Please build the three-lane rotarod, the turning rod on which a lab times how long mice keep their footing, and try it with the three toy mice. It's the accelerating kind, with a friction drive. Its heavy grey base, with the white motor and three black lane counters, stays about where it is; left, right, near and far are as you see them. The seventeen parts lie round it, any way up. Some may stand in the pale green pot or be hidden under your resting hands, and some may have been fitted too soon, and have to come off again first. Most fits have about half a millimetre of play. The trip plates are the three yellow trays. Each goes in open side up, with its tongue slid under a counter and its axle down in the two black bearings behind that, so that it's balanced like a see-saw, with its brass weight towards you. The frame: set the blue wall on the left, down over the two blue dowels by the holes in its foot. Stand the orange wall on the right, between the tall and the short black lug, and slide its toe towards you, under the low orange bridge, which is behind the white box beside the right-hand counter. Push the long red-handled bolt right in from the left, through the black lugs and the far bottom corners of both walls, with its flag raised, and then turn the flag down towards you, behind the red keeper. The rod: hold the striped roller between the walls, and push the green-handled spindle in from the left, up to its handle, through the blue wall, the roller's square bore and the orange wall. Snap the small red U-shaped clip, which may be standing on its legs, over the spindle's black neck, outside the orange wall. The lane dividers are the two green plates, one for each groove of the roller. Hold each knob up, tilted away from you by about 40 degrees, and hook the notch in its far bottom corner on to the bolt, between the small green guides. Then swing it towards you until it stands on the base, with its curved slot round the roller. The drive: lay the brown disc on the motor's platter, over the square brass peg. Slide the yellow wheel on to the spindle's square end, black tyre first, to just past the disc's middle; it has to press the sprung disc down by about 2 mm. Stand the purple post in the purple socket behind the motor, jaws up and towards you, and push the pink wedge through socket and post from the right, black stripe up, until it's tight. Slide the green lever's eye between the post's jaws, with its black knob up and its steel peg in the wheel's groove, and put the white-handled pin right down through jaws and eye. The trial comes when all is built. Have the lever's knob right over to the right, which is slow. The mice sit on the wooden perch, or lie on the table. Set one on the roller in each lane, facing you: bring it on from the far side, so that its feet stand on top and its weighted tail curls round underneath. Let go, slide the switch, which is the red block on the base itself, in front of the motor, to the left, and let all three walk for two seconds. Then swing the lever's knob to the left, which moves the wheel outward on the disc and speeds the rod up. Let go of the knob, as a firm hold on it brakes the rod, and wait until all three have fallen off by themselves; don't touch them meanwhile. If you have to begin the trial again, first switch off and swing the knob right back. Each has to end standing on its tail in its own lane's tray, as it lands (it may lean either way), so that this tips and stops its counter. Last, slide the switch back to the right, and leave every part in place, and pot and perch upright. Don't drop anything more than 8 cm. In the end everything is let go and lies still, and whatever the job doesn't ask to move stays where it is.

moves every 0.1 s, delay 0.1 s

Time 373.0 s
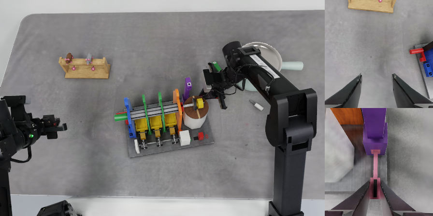C565 R527708356444582489483501598011 L418665316510581558599488501033

R503502501
R503503501500500500500
R503503501499500503500
R501503500499499506500
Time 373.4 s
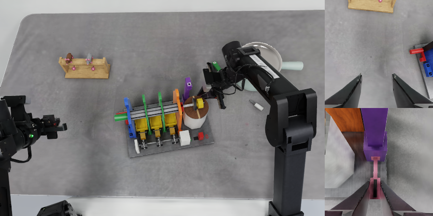C565 R526707356441580489482500598012 L418665316510581558599488501033

R501505499498499508500
R500506499498500509500
R500506499498500509500
R499506499498499508500
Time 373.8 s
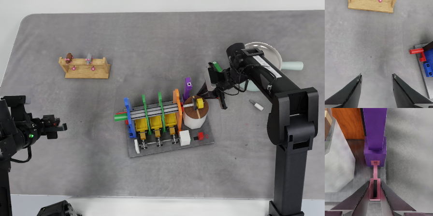C565 R525706356432572488482500598012 L418665316510581558599488501033

R498506499498499507500
R497506499499499503500
R497506499
R499507499
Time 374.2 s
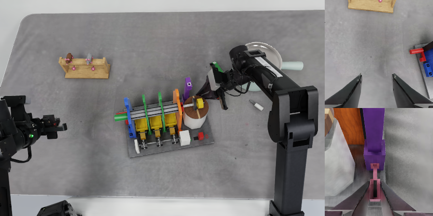C565 R525707356426565486482500598012 L418665316510581558599488501033

R499507499
R500506500
R501506500
R502506500
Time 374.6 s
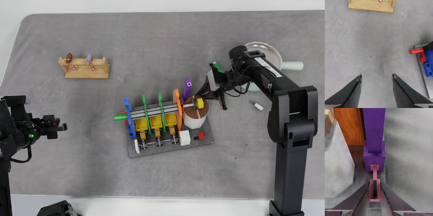C565 R524707356425565486482500598012 L418665316510581558599488501033

R502506500
R502506500
R503505500
R504504500
R504504500
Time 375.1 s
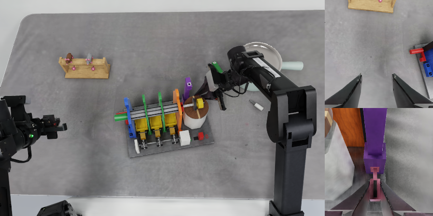C565 R523707355425565486481499598012 L418665316510581558599488501033

R503503500
R502503499
hold
hold
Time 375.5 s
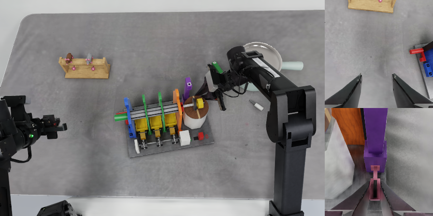C565 R524708355426566486481500598012 L418665316510581558599488501033

R500501499500501500490
R499501499
R497501499500501500490
R496501498499500500490
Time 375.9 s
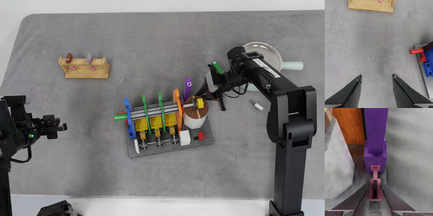C565 R524708355426566487481499598011 L418665316510581558599488501033

R496500499499500500491
R496500499
R494500498
R492500498500500501491
